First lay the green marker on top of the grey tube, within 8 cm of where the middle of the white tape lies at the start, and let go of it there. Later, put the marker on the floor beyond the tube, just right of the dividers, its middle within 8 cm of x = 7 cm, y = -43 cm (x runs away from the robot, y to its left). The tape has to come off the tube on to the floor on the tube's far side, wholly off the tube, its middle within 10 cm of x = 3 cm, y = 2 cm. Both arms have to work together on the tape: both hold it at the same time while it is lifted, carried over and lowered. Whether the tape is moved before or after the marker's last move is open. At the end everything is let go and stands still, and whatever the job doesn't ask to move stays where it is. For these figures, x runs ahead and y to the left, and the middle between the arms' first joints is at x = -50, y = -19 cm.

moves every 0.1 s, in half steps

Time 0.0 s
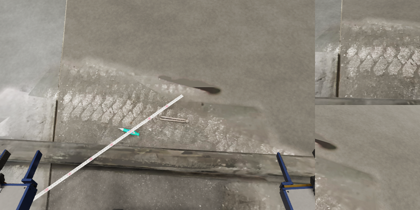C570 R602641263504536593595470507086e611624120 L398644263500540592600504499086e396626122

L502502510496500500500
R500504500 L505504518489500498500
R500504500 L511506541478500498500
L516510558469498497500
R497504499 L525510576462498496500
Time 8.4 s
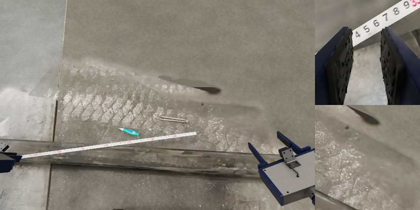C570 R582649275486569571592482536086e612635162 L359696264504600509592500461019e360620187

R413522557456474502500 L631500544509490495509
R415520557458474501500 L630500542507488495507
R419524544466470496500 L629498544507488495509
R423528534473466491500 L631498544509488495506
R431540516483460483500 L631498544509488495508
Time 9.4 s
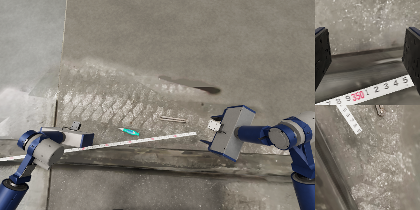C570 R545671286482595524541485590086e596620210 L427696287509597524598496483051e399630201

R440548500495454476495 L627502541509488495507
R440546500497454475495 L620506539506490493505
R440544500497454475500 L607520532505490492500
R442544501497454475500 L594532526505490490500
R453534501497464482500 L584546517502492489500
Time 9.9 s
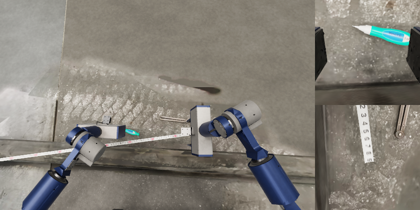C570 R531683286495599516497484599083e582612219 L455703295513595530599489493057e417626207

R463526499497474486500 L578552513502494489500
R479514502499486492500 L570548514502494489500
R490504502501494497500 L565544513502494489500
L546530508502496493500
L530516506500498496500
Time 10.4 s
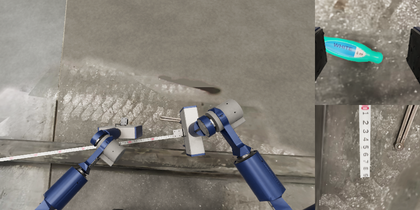C570 R527686286498599515487485598083e576609221 L470714297519593531598481497057e425622211

L515506505
L505500502
hold
hold
R507510502497500499489
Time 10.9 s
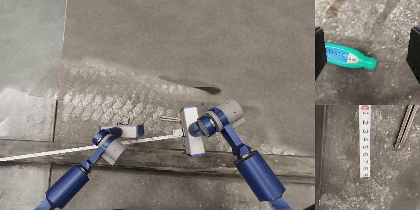C570 R527687286498599514487485598080e576609221 L472714299520593532598480497057e426621212

R512522504497500499489
R519538505497500499479
R527548509496500500482
R529552508496502500478
R527550509498502501483
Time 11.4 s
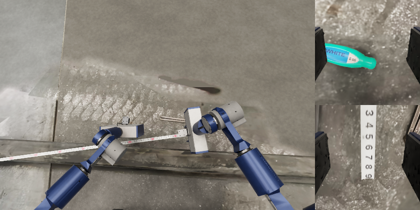C570 R533698288499599512487488598048e575608222 L472714299520593532598480497057e426621212

R517546504498500501491
R505542502498500501495
R500528496498502501495
R499516487
R503506469491506499487
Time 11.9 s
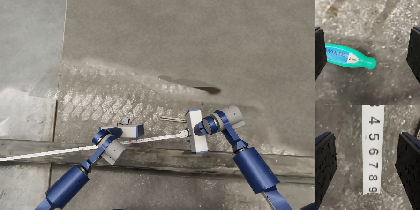C570 R535705287499600510488490599037e574607222 L472714299520593532598480497057e426621212

R503500454484510498487
R504498460487508499488
R503498469491506499492
R502498484
R500500496
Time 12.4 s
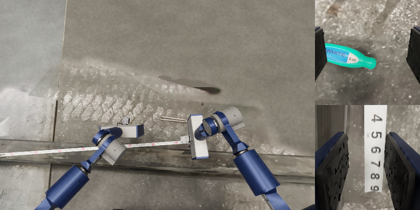C570 R536705279500600501493499600024e574608221 L472714299520593532598480497057e426621212

hold
hold
hold
L507506502501500497489
L511512502502502495489
L518516502503506492475
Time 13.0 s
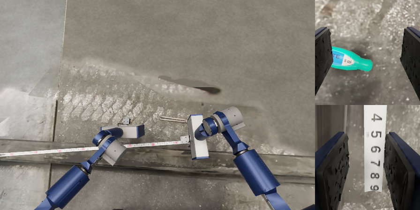C570 R536705279500600501493499600023e574608221 L474716299523592533597477496041e427620212

L522518502505508492478
L523520504505506490472
L523520504505506490479
L517524504510502492485
L510528503515498494491
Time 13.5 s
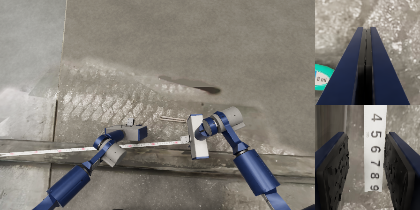C570 R536705279500600501493499600023e574608221 L479721300532587538595470490000e427619213

L504528499512498498500
L501526497511498500500
L500518494504500500500
L498512490
L495508481490502495500
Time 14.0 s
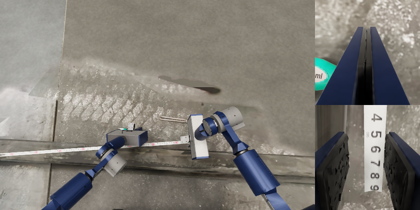C570 R536705279500600501493499600023e574608221 L479726298533585541594469489000e427621212

L492502473484504493500
L487502473480506493500
L485504472480506493500
L482500477483506494500
L482500477483506494500
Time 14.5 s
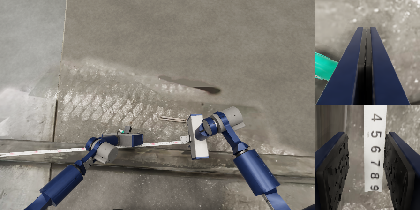C570 R536705279500600501493499600023e574608221 L476727290540588525592461489000e423619215

L480500482484506491500
L478502483484506491500
L475498486488504496500
L473496491490504502500e490482519
L477500492491504505500
